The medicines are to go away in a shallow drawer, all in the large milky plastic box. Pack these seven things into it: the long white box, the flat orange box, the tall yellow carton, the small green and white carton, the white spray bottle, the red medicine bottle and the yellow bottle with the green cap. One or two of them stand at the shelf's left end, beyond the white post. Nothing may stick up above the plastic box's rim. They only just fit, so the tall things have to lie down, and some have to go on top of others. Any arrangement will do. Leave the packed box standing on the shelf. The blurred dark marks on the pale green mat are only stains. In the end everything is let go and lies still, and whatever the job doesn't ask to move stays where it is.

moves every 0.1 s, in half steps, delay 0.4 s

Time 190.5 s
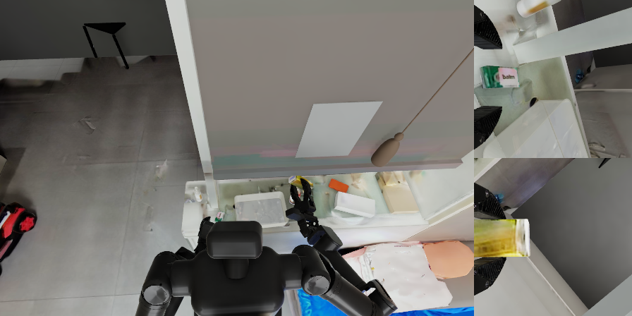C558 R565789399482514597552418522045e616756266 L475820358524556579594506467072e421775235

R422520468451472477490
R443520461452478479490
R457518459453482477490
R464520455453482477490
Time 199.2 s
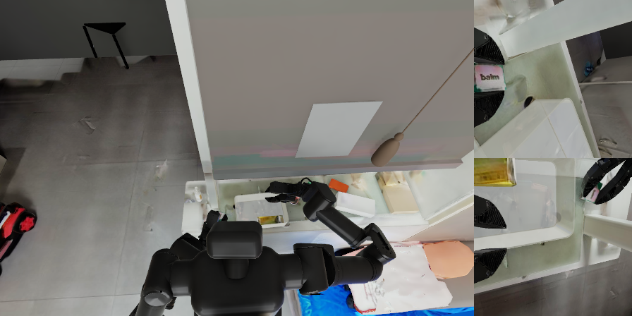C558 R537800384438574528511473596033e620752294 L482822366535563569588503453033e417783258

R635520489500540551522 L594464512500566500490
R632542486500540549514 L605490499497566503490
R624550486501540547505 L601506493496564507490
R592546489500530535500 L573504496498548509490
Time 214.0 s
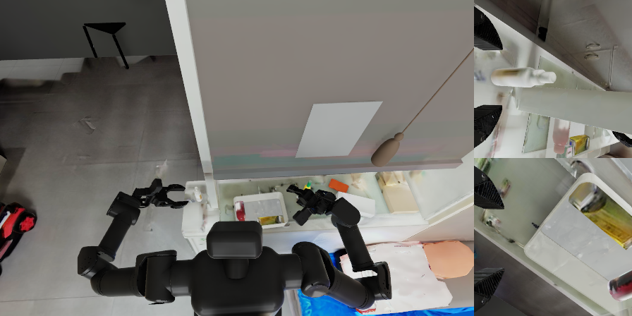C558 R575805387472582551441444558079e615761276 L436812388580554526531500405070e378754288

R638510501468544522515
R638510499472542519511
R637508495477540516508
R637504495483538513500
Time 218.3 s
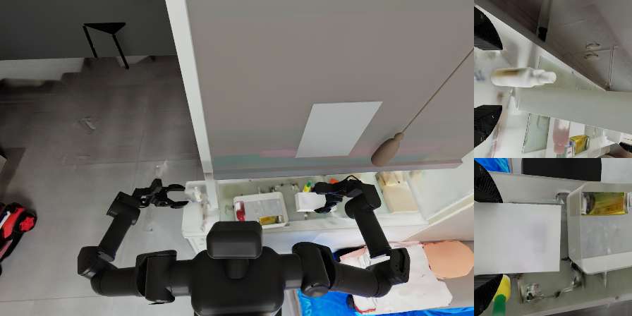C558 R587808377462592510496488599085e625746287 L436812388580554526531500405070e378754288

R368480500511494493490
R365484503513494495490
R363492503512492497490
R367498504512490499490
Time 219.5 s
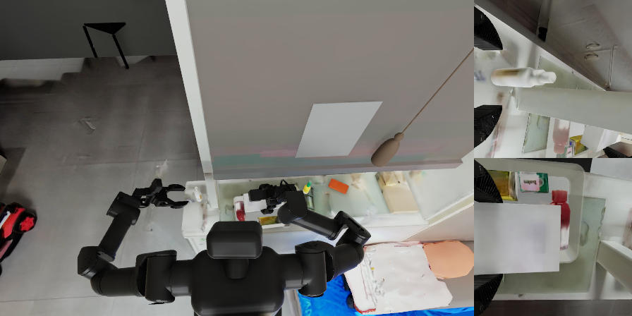C558 R528804377471593522488474596085e608759315 L436812388580554526531500405070e378754288

R500496502
R500496502
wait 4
R502506500
R504512499
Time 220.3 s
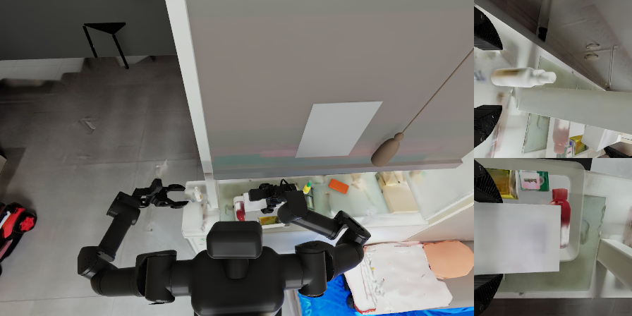C558 R528803377471593522488473596085e608759315 L436812388580554526531500405070e378754288

R503516495
R505518495
R505518495
R507520494
R507520494
R507520496
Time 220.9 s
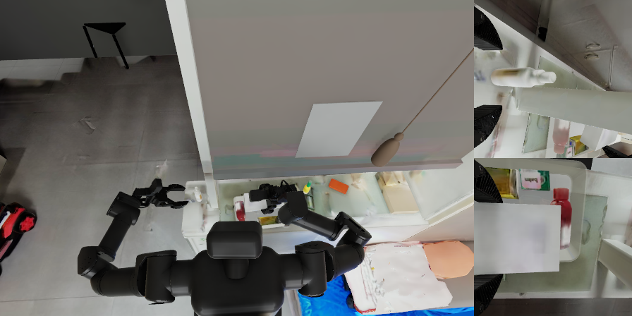C558 R529805377471593523488473595085e609760314 L436812388580554526531500405070e378754288

R503518497
R503518497
R501520498
R501520498
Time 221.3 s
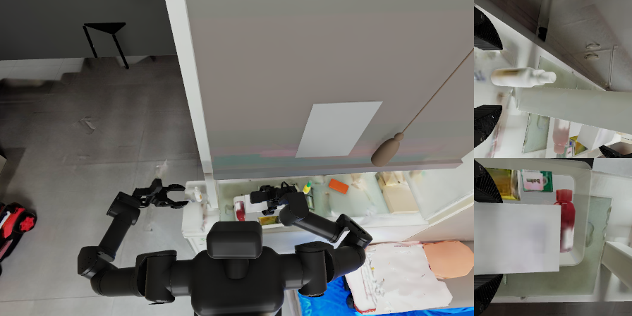C558 R530808377471593523488473595085e609760312 L436812388580554526531500405070e378754288

R501520498
R501520496
R501520496
R501520496
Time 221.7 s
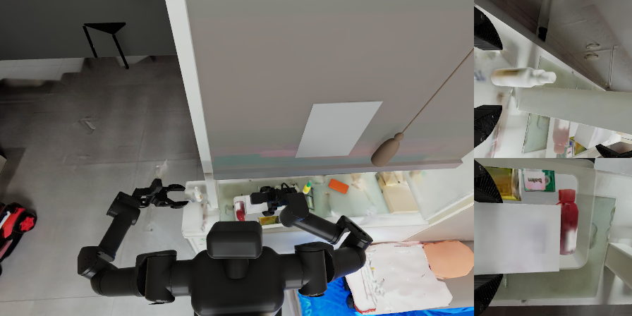C558 R530811377471593523488473595085e610761311 L436812388580554526531500405070e378754288

R501520498
R500514498
R500514498
R499516496
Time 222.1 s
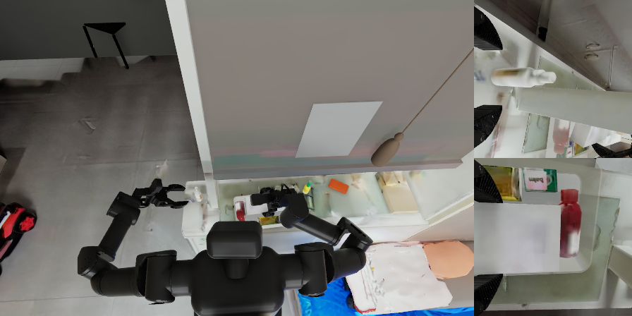C558 R531814377471593523488473595085e610762309 L436812388580554526531500405070e378754288

R499520494
R497520495
R497520495
R499520494
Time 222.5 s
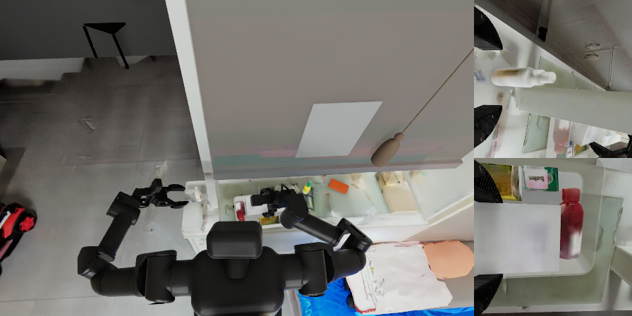C558 R531816377471593523488473595085e609762309 L436812388580554526531500405070e378754288

R499520494
R499520494
R497518495
R499516494
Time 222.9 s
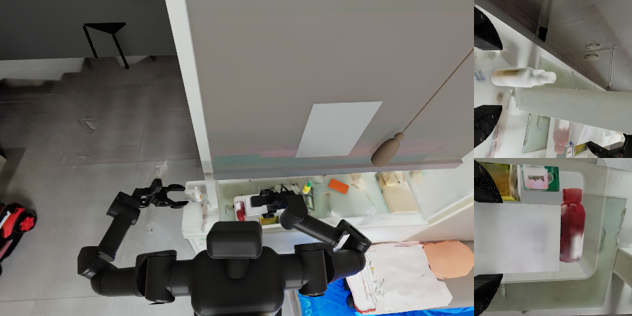C558 R531819377471593523488473595085e609763308 L436812388580554526531500405070e378754288

R497512495
R499508496
R497506497
R499504496
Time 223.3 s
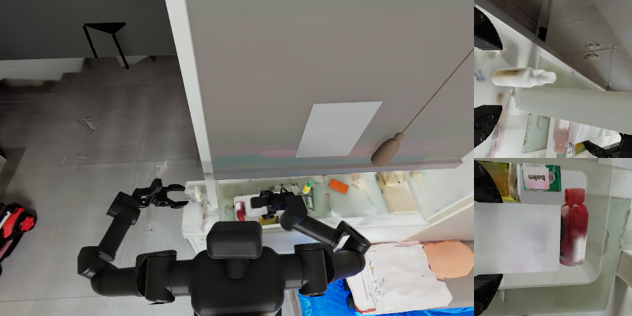C558 R531822377471593523488473595085e609763307 L436812388580554526531500405070e378754288

R499504496
R499504496
hold
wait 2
R498500500500500500514
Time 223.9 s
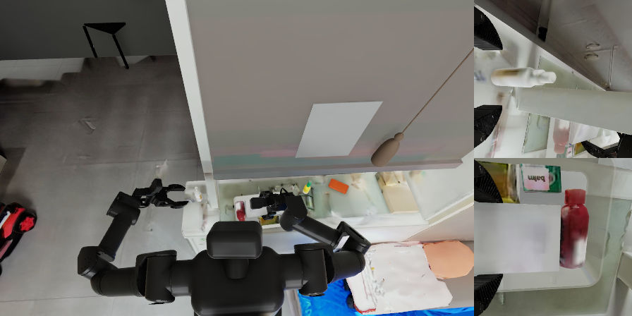C558 R531822376471593523488473596085e609764307 L436812388580554526531500405070e378754288

R500500500500500500505
hold
hold
hold
hold
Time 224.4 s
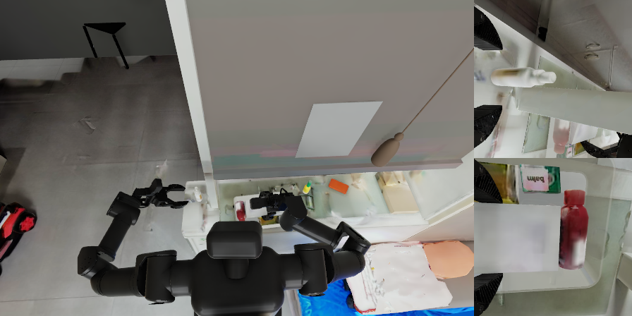C558 R530822376471593523488473596091e609764307 L436812388580554526531500405070e378754288

R500492498519500503500
R500482498541500506500
R499492496523498502500
R498502507
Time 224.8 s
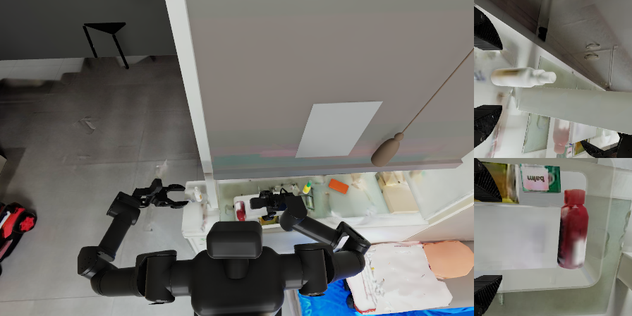C558 R531822377471592526489470595090e610763304 L436812388580554526531500405070e378754288

R499498519
R498494509
R498480500
R500464498
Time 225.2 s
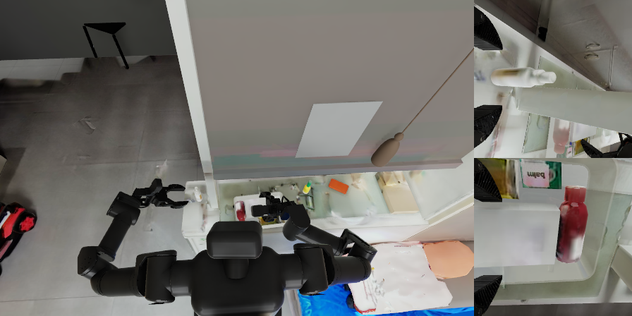C558 R530820378469587538488457589090e612763300 L436812388580554526531500405070e378754288

R516436498503494495500
R534418498505490486500
R578434507513478468494
R611460514517466452494
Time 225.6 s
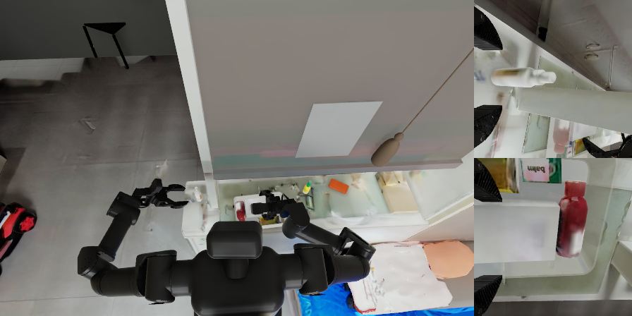C558 R530817378469587538488457590090e613760301 L436812388580554526531500405070e378754288

R630484525516468440489
R627494537516474438491
R617506541511480437488
R612508544509482436492
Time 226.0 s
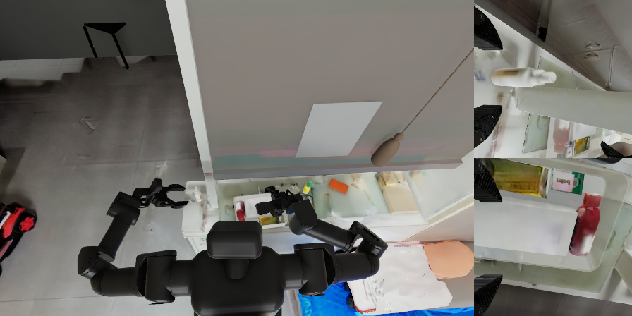C558 R545805378482590539465457583086e620750303 L436812388580554526531500405070e378754288

R598512546505486437493
R590514546505492437500
R558514535503494454500
R539512523499498469500
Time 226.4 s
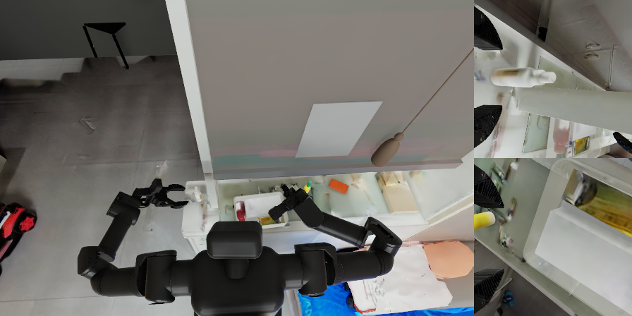C558 R573805388522585549431478569073e624741303 L436812388580554526531500405070e378754288

R520504514500500484500
R503502505
hold
hold
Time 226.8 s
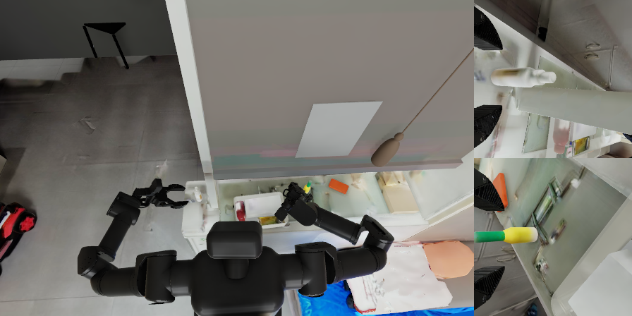C558 R584807393544574551425499566070e622744306 L436812388580554526531500405070e378754288

hold
R509516512500496500494
R519532520500490500494
R532544523500492498489
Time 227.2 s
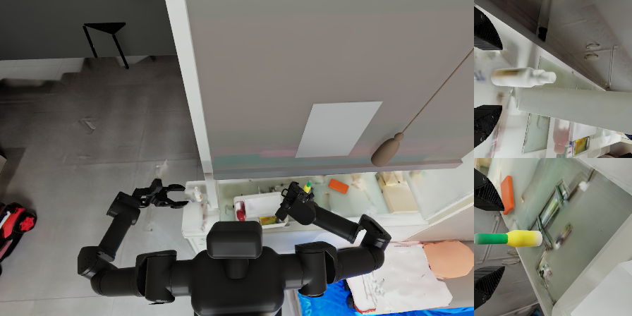C558 R585808395545573552424500566070e621745307 L436812388580554526531500405070e378754288

R535552526500494498492
R529546524500496500491
R523538517498500500494
R514528513498500499494
R509522510
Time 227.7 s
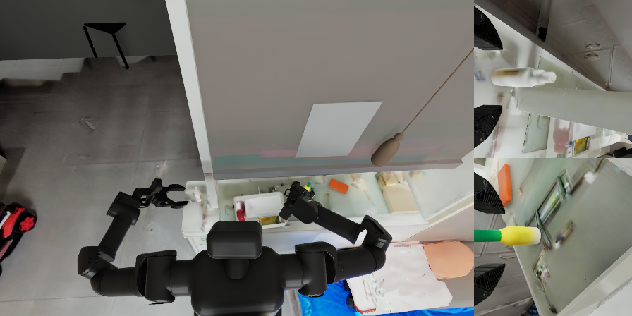C558 R589815400542572555421499561060e621745307 L436812388580554526531500405070e378754288

R506514509500500500462
R506508507500500500463
R501504504500500500473
R500502500500500500487
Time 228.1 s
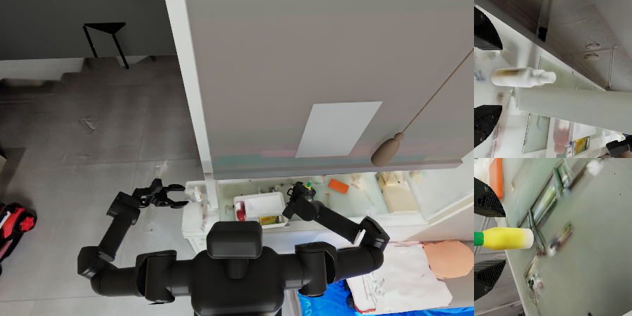C558 R593821403542573555420500561049e620747307 L436812388580554526531500405070e378754288

R500502500500500502487
R500502500500500502487
hold
hold
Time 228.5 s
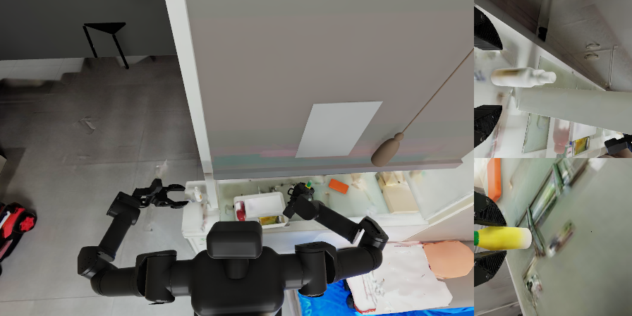C558 R593822404542573555420500561031e620748307 L436812388580554526531500405070e378754288

hold
R495478487499500502490
R490454476500500506490
R454428466500504527490
R424422453497508546490
R400424455495508555490
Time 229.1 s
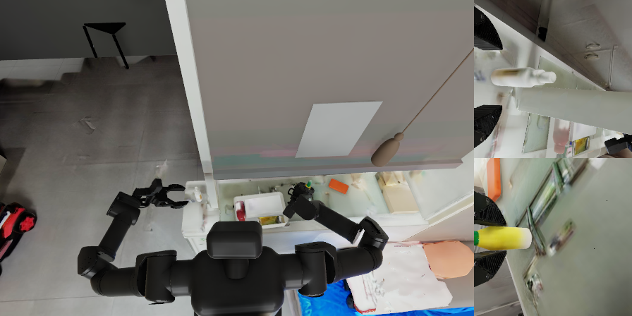C558 R593820402540574554421499561031e622744306 L436812388580554526531500405070e378754288

R392434457492510560490
R384452455484510560490
R383466453479508555490
R381486451474506554490
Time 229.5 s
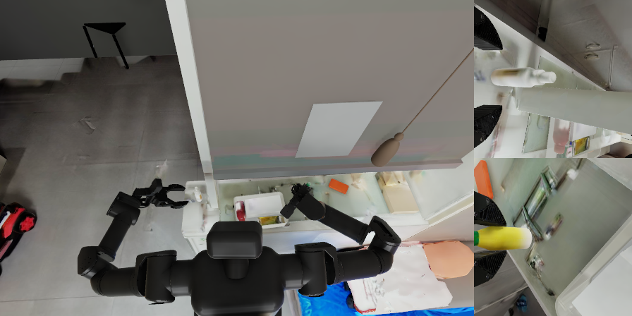C558 R579808393520585548428480566031e625738303 L436812388580554526531500405070e378754288

R380500447470504555490
R392510448466504554490
R404516452464504552490e483552496
R420520458461506551490e481556490
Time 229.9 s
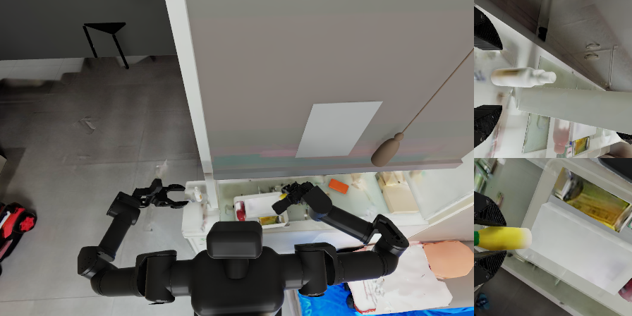C558 R551803380479593529447464577031e626736302 L436812388580554526531500405070e378754288

R426522459460504553490
R445520468461504551490
R453520470463506550490
R470516481472506538490
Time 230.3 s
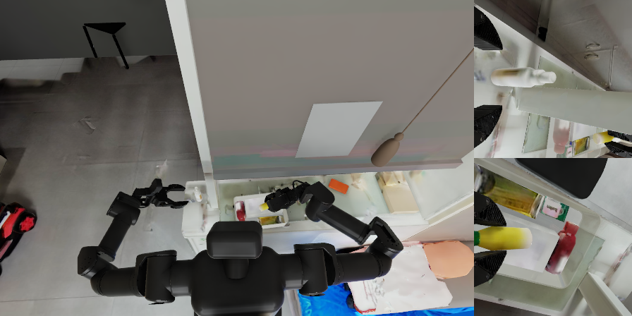C558 R532805369448585507461469587031e623743301 L436812388580554526531500405070e378754288

R483512488480504526490
R491504496491500513490
R498502500
hold
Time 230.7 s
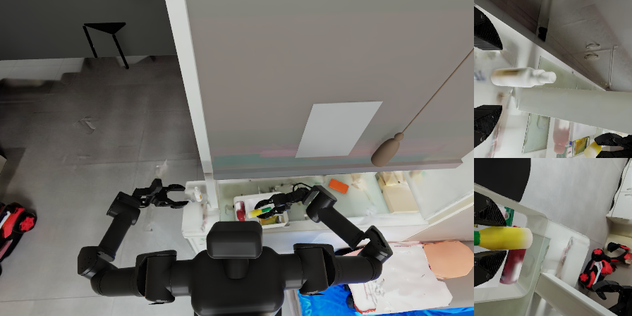C558 R522809362421560488473482595031e619753299 L436812388580554526531500405070e378754288

R499498504
R499498504
R499498504
R499498502
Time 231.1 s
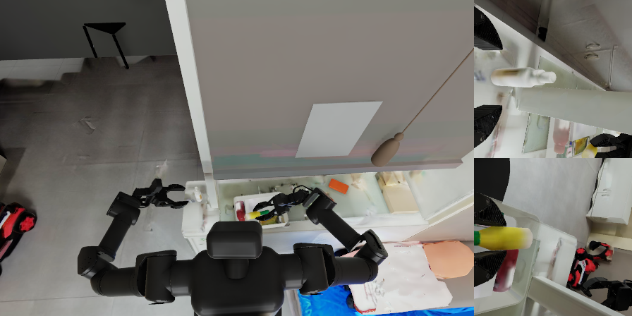C558 R521809362419557487473484595031e617756299 L436812388580554526531500405070e379755289

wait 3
R504506501496502509490 L516512506500500500495
R511512501490502519490 L532526511500500500495
R512530499491504513490 L543536514500500500490
R506540500 L546542518500498500492
R501532496 L541536515500498500491
R499524496 L531528509500500500494
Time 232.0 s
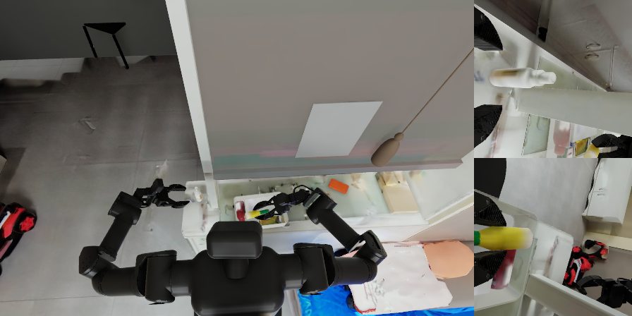C558 R522810362414550486475485596031e616758298 L440816389580554526531500405065e381758290

R499518496 L518520508500500500494
R501516498 L516516506
R502510500 L510510506500500500462
R501504498 L507508504500500500463
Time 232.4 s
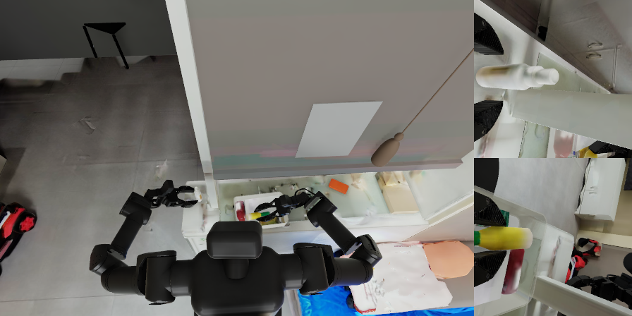C558 R522815362414549486476485596031e614761298 L447822392580554527532500405057e385762293

R500502498 L503504503500500500473
L502502501500500500486
L500502500500500500486
L500502500500500500486
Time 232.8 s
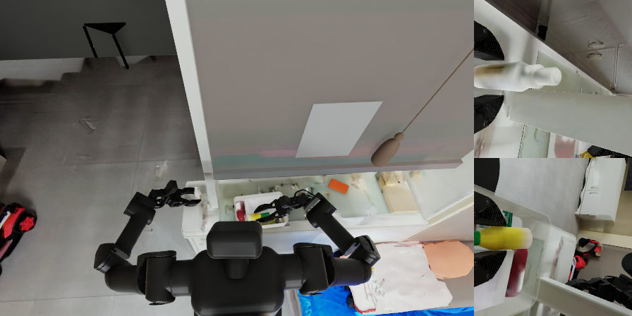C558 R522817362414549486476485596031e613762298 L450824393580553527532500405032e387764294

R500502498500500500514 L502486483500500502490
R500500498500500500505 L504468466503502503490
R504486499 L518458430519516510490
R511470501 L533462401532526515490
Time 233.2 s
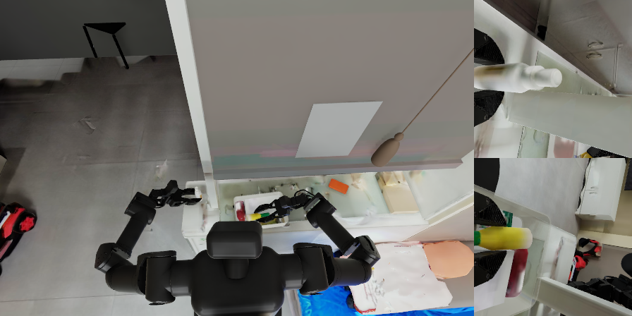C558 R522817362414549486476485596031e613762298 L450824392580553527532500405032e385763292

R531454517500508500500 L547472398540534519490
R544444528499518502500 L548476412545536522490
R571466554497540505510 L550474428548538519490
R588488573496556507510 L548476437548538519490e485472481
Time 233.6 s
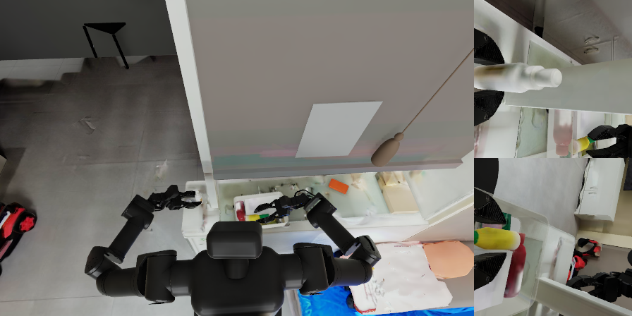C558 R523815362414548486476485596036e615760297 L453817381579555527523515404031e380757286

R600508572493562506517 L548478445548538517490
R602512570493562506513 L549476449548538517490
R604516561493562506518 L547478457549538515490
R605516556493562506513e510478456 L550476459548538513490
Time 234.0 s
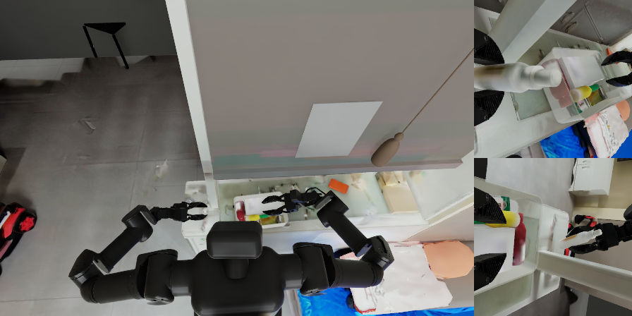C558 R535806374411544510504486599042e622751292 L463813366577558527492550414031e374748280

R605522550493562504518e505488455 L551478467549538508490
R607520548493564506513 L554478470551540506490
R609524539493562504518 L559480481549540504490
R611528532492562502513 L566480490548542503490
